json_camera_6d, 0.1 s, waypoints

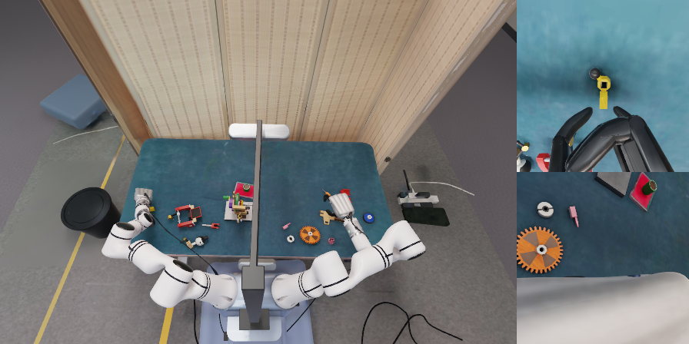R 309 153 1203, -58 19 79, -22 -97 7, 35, tips -26 93 124, -43 121 147, -35 73 84, -48 74 69, -61 80 56. L -569 173 1362, 17 57 80, -19 -78 60, 27, tips 27 91 115, 52 118 137, 44 73 82, 57 75 69, 70 80 55. Camera 1303, 1 -54 -84
{"right": {"position": [0.309, 0.153, 1.203], "rotation": [-0.785, 0.140, -0.603, -0.224, -0.972, 0.066], "gripper": 0.035, "thumb": [-0.026, 0.093, 0.124], "index": [-0.043, 0.121, 0.147], "middle": [-0.035, 0.073, 0.084], "ring": [-0.048, 0.074, 0.069], "little": [-0.061, 0.080, 0.056]}, "left": {"position": [-0.569, 0.173, 1.362], "rotation": [-0.967, 0.256, 0.021, -0.193, -0.778, 0.598], "gripper": 0.027, "thumb": [0.027, 0.091, 0.115], "index": [0.052, 0.118, 0.137], "middle": [0.044, 0.073, 0.082], "ring": [0.057, 0.075, 0.069], "little": [0.070, 0.080, 0.055]}}

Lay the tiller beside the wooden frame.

{"right": {"position": [0.309, 0.154, 1.203], "rotation": [-0.789, 0.138, -0.598, -0.220, -0.973, 0.067], "gripper": 0.040, "thumb": [-0.025, 0.095, 0.123], "index": [-0.043, 0.120, 0.147], "middle": [-0.035, 0.073, 0.084], "ring": [-0.048, 0.074, 0.069], "little": [-0.061, 0.080, 0.056]}, "left": {"position": [-0.565, 0.179, 1.374], "rotation": [-0.967, 0.254, 0.025, -0.190, -0.780, 0.596], "gripper": 0.024, "thumb": [0.027, 0.091, 0.115], "index": [0.052, 0.118, 0.137], "middle": [0.044, 0.073, 0.082], "ring": [0.057, 0.075, 0.069], "little": [0.070, 0.080, 0.055]}}
